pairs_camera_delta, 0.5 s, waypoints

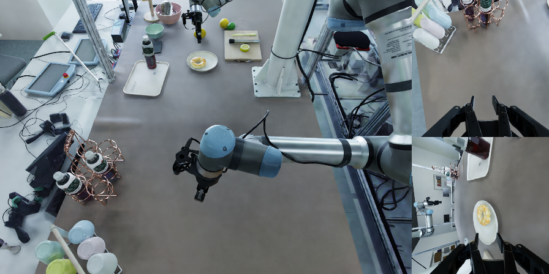R -41 -632 1571, 12 99 -4, -7 5 100, 48. L -11 177 805, -14 55 82, 32 -76 56, 48. Camera 1014, -1 -57 -82

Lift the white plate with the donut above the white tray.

R: position x=+3 y=+49 z=+36 rotation rx=+3.6 ry=-0.1 rz=+0.1 grip=-29 | L: grip=-19
